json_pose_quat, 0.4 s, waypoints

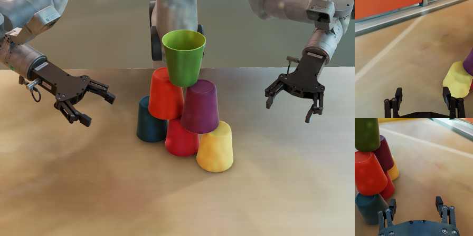R 441 -164 132, 44 82 -36, 89 -45 5, 70. L 441 201 122, 77 -53 -36, -57 -82 -1, 70. Camera 985 -29 556, -77 2 -64, 3 100 0
{"right": {"position": [0.441, -0.164, 0.132], "rotation": [0.279, -0.695, -0.444, -0.492], "gripper": 0.070}, "left": {"position": [0.441, 0.201, 0.122], "rotation": [0.164, 0.786, -0.247, 0.543], "gripper": 0.070}}

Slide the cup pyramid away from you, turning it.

{"right": {"position": [0.389, -0.138, 0.061], "rotation": [0.373, -0.593, -0.603, -0.381]}, "left": {"position": [0.408, 0.136, 0.059], "rotation": [0.208, 0.776, -0.329, 0.497]}}
